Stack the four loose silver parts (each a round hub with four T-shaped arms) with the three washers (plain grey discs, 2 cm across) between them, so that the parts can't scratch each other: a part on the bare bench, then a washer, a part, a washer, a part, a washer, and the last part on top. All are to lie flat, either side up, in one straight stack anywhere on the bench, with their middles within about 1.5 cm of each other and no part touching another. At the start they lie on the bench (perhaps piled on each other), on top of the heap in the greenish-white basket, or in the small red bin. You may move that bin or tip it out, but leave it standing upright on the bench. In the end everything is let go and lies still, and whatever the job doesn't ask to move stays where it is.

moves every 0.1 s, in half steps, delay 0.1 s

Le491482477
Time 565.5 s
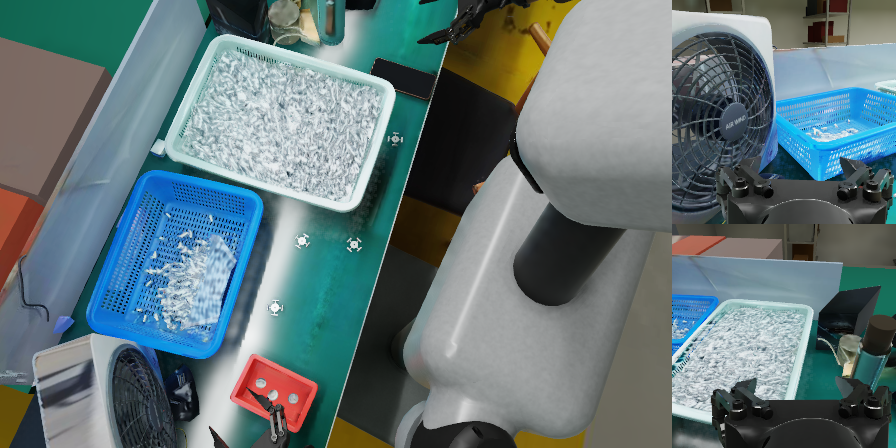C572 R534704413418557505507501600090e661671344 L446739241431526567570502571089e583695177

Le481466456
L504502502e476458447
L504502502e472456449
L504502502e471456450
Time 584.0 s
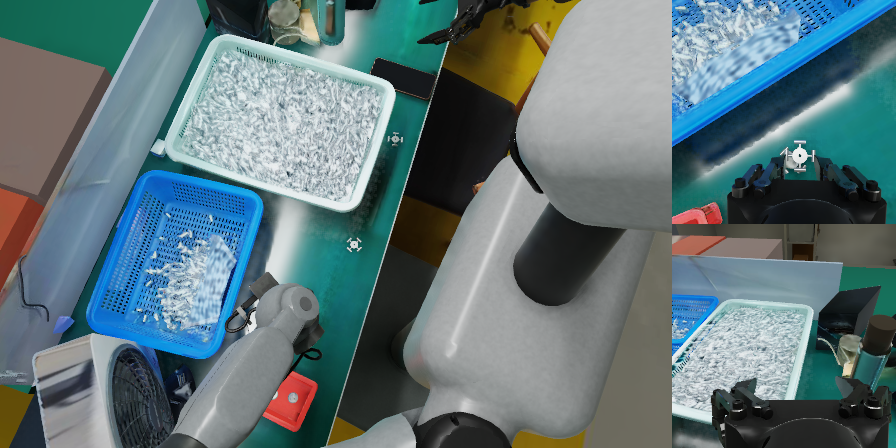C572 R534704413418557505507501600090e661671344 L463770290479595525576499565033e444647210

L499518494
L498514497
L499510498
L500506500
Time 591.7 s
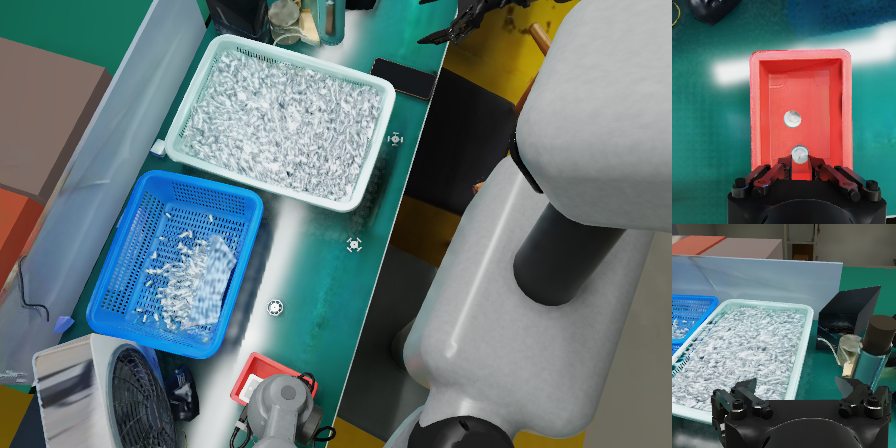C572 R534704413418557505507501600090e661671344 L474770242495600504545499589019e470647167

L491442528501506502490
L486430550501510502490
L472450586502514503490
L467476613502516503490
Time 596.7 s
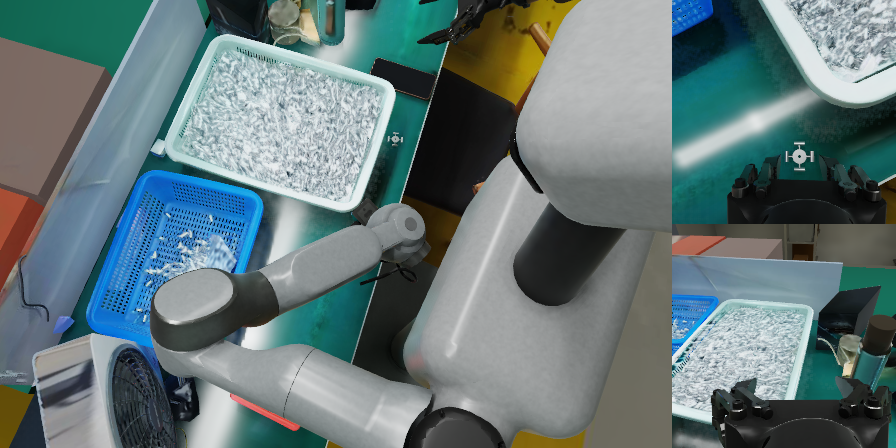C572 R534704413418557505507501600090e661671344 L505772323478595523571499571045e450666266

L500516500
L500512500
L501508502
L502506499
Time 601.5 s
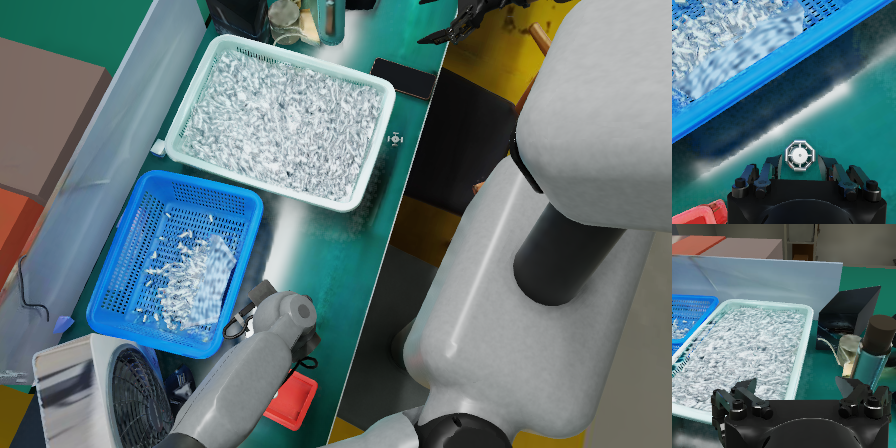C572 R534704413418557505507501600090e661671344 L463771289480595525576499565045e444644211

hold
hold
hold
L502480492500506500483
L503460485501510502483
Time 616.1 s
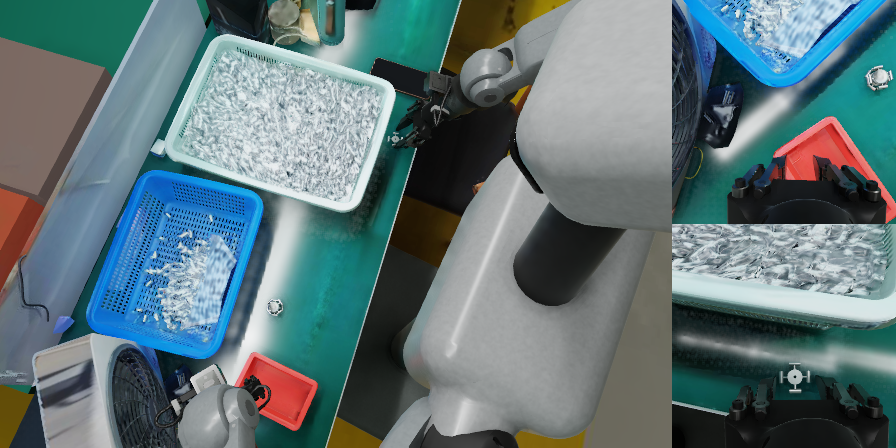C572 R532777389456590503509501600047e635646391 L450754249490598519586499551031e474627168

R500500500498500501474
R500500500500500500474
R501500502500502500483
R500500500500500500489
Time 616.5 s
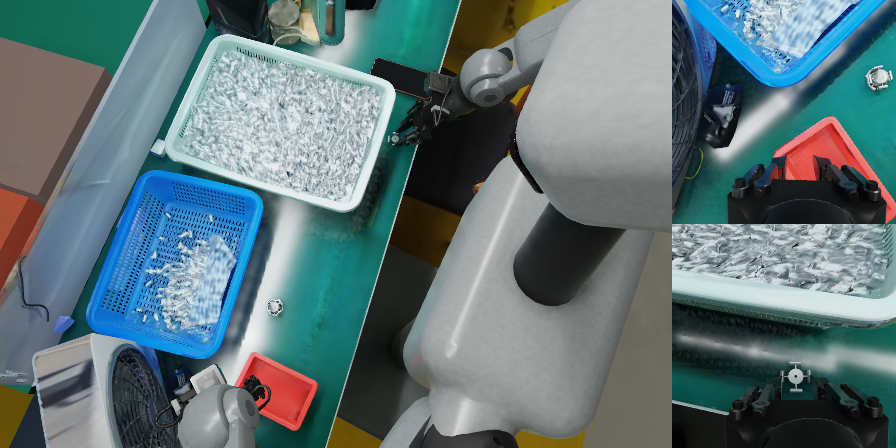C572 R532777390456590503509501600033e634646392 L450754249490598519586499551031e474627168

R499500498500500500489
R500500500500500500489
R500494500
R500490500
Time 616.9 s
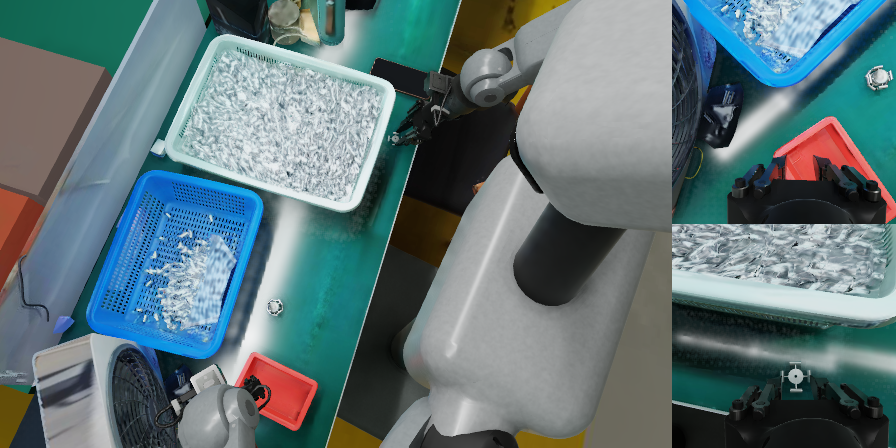C572 R532776389456590503509501600033e635646391 L450754249490598519586499551031e474627168

R500480500
R498474501
R497482502
R498492504
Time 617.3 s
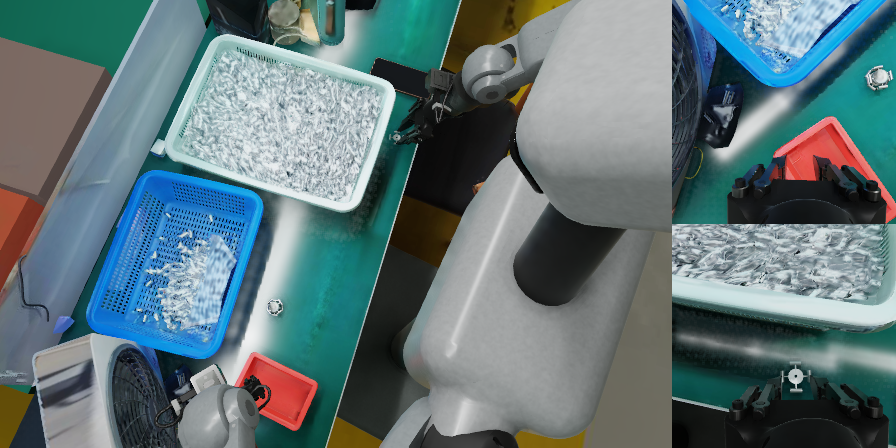C572 R532773389456590503509501600033e636645390 L450754249490598519586499551031e474627168

R499496503
R497496502
R497498502
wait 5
R499494482497498499490
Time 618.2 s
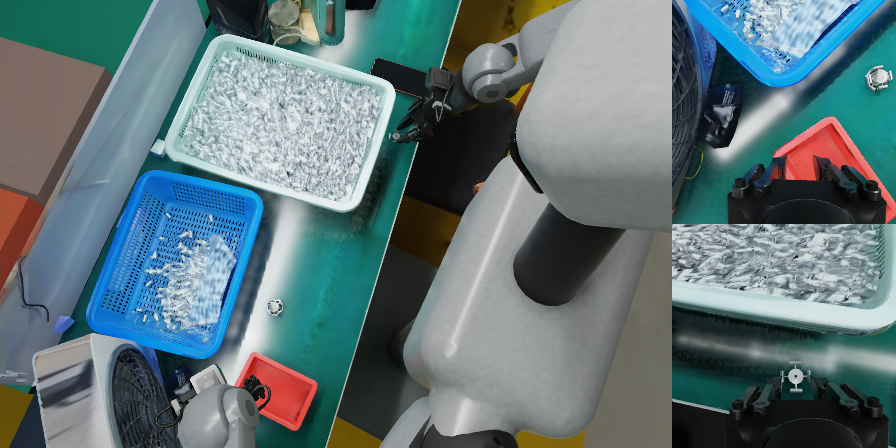C572 R532773389456590503509501600033e637645389 L450754249490598519586499551031e474627168

R498488464
R493490432490494499490
R494496406485490497490
R490500381481486495490
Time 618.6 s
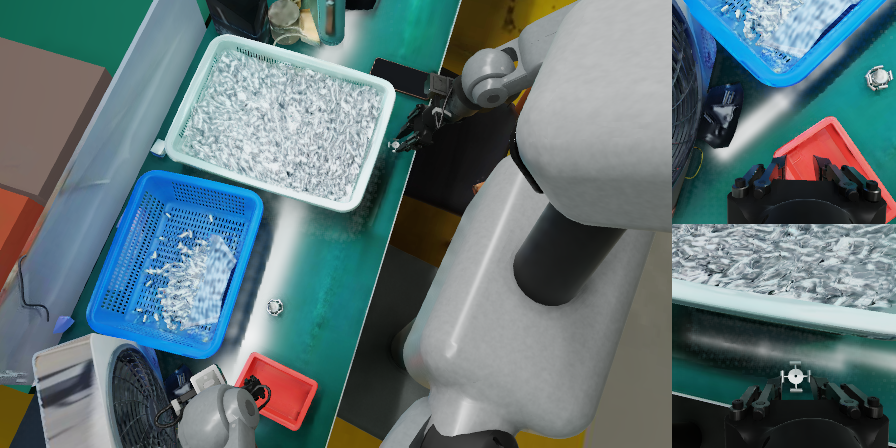C572 R530771378457590496506507600033e635646391 L450754249490598519586499551031e474627168

R487504364478484494490
R476502356479484496490
R470502358479486496490
R458498358479488501490
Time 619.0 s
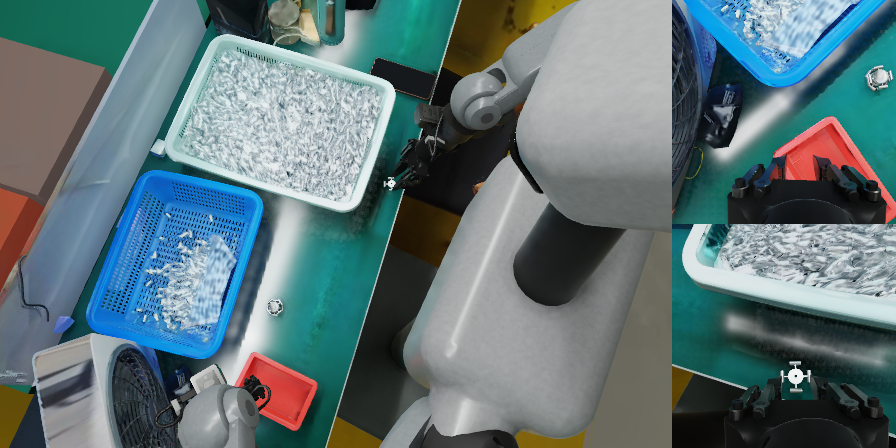C572 R526771351461590480498521598033e624651399 L450754249490598519586499551031e474627168

R449496363480488502490
R443494364484490500490
R434492369488490503490
R425488368493490504490
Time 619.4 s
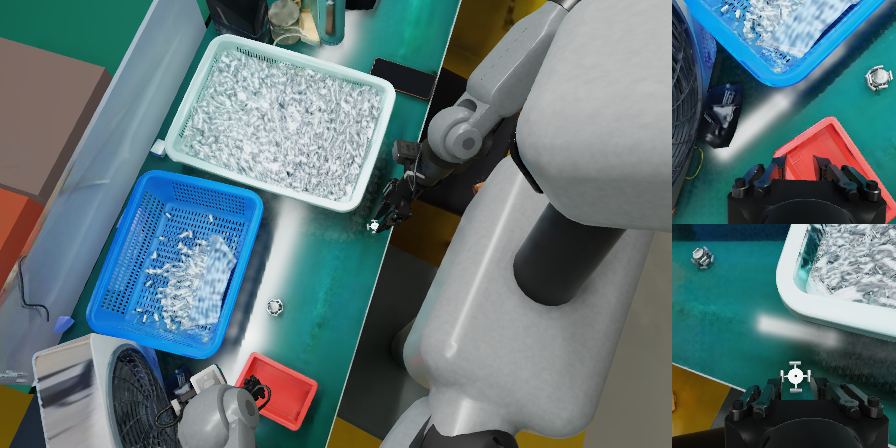C572 R514770327460587470495531595033e597661409 L450754249490598519586499551031e474627168

R418490377498492504490
R407488381503490505490e306586482
R397490391508490505490e308580458
R387486399512490505490
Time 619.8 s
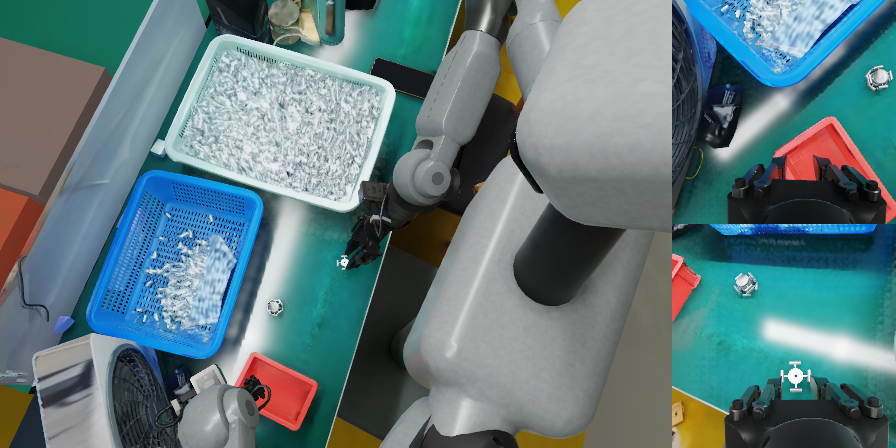C572 R496769307460587472493527596033e561675407 L450754249490598519586499551031e474627168

R383486411517490506490
R383484423521490508490
R392488436522492506490
R413494447517494506490
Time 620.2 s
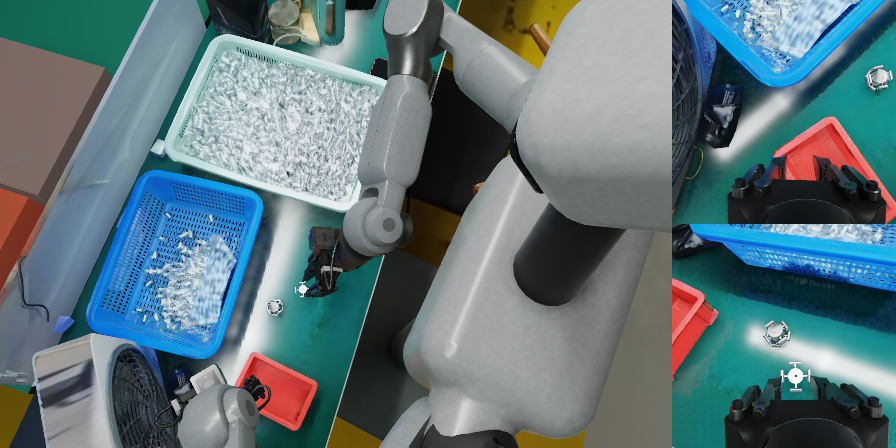C572 R474768295459590485488511599033e530682393 L450754249490598519586499551031e474627168

R426498458516496507490
R455508471513496502490
R471510478508496502490e458488460
R485512490e476488479
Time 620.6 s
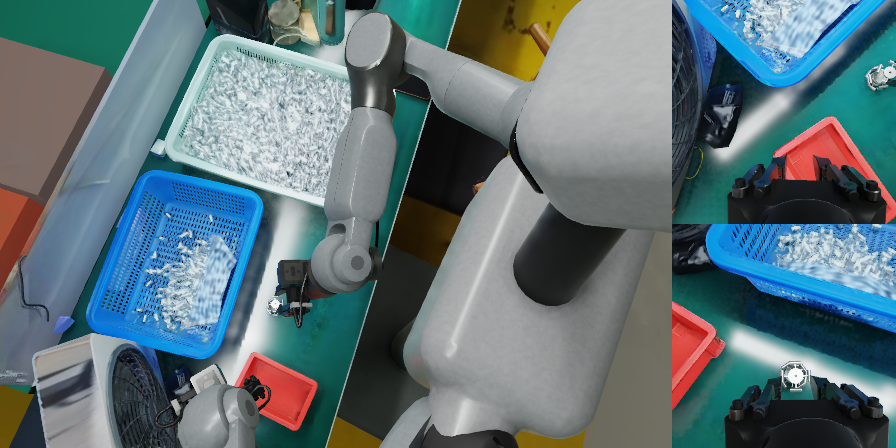C572 R463769290457590492486502599033e517683382 L450754249490598519586499551031e474627168

R495512496
R500510500
R499506498
R501504497
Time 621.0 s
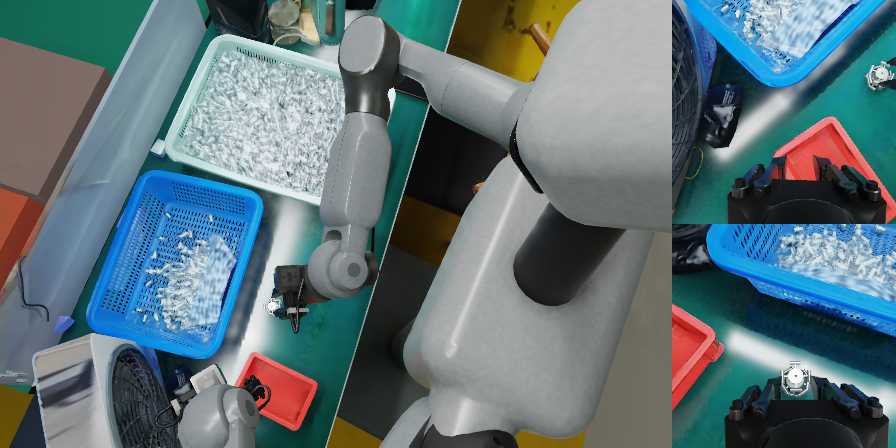C572 R463770290456590492485501599033e515681380 L450754249490598519586499551031e474627168

R501504497
R502504499
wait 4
R503502501
R505504501
R504502500500500500514
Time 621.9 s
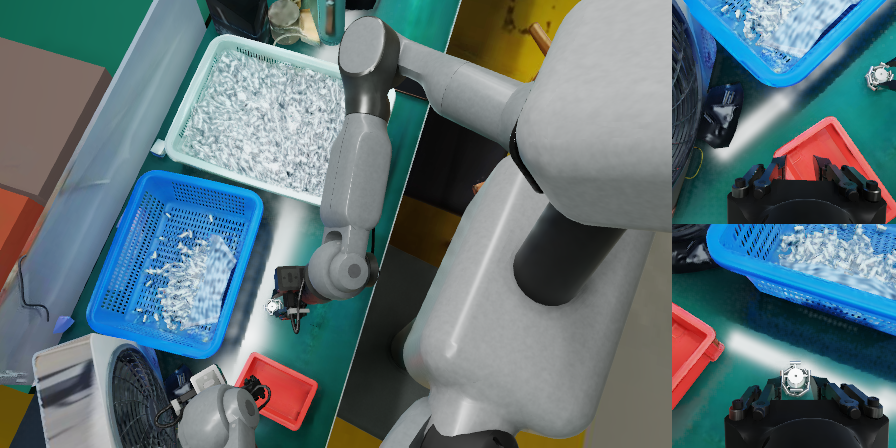C572 R463771290456590492485501599033e515682380 L450754249490598519586499551031e474627168

R503500501500500500514
R502500499500500500511
hold
hold
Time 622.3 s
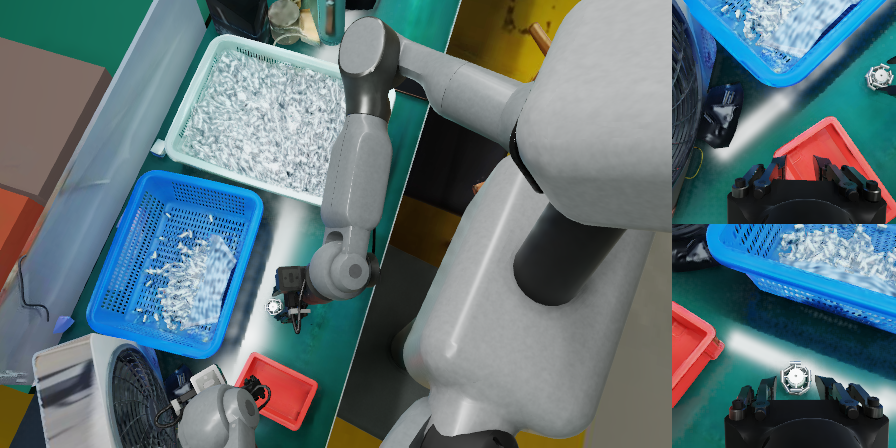C572 R463771289456590492485501599046e515682380 L450754249490598519586499551031e474627168

hold
hold
R500482500500500500529
R500466500500500500529
R491442501498500501519
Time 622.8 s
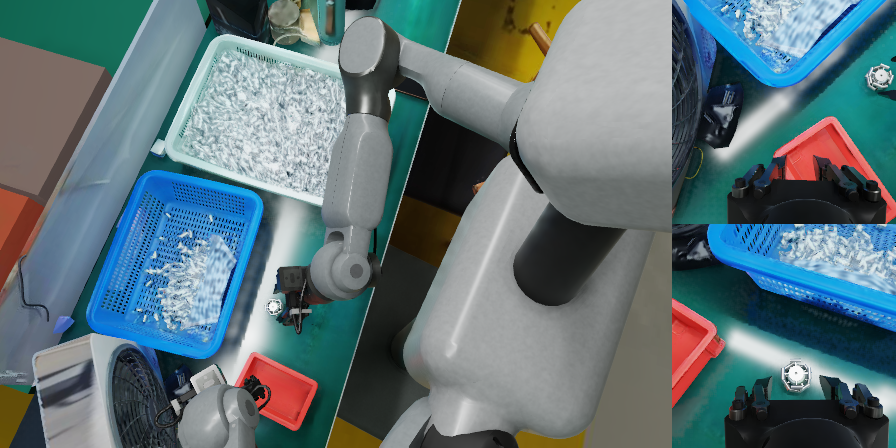C572 R464769289457590492485501599071e514680380 L450754249490598519586499551031e474627168

R487428505500500500505e484442509
R483430507e482434506
R478436506
R485454502
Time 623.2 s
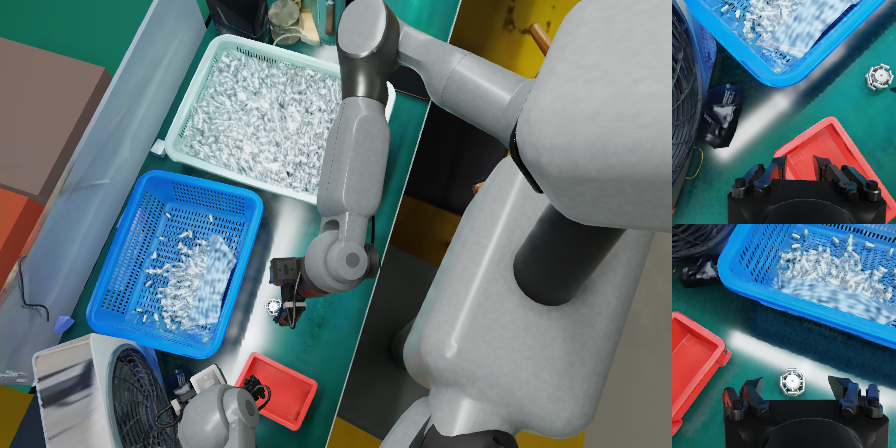C572 R463757291458590493486502599075e512672382 L450754249490598519586499551031e474627168

R489466502
R494482501e493466500
R496492500e493472500
R497496502
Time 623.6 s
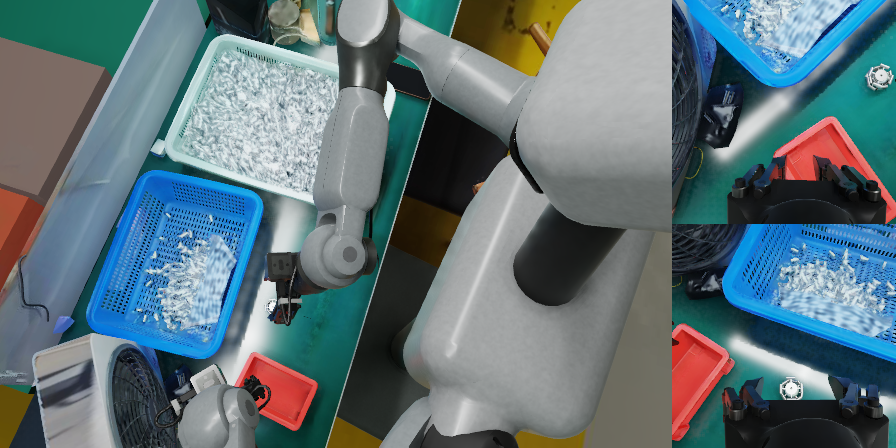C572 R461753291457590492486501599075e511667382 L450754249490598519586499551031e474627168

hold
hold
hold
hold
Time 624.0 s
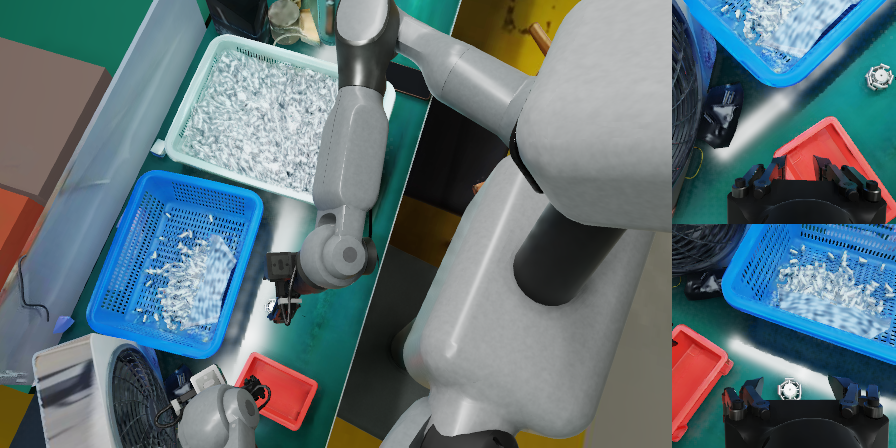C572 R461752291457590492486501599075e511666382 L450754249490598519586499551031e474627168

hold
hold
hold
hold
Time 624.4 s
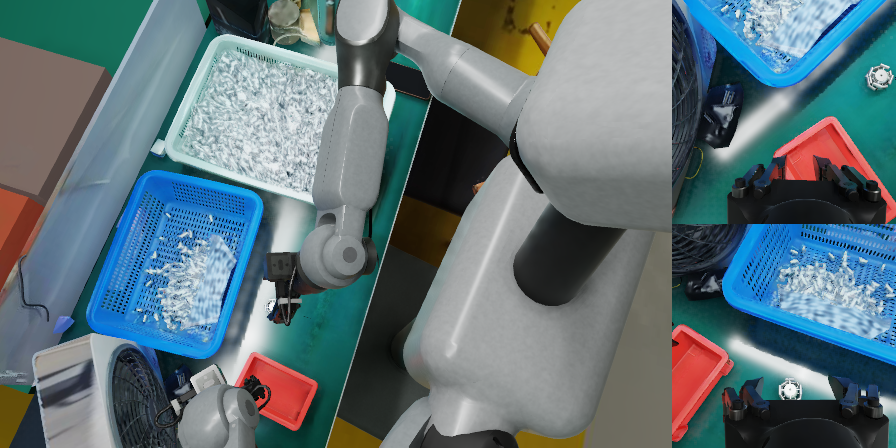C572 R461752291457590492486501599075e511666382 L450754249490598519586499551031e474627168

hold
hold
hold
hold
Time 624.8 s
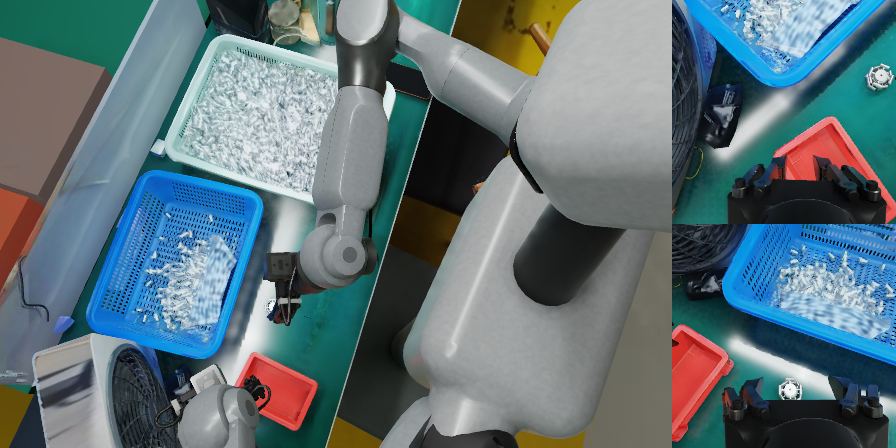C572 R461752291457590492486501599075e511666382 L450754249490598519586499551031e474627168

done
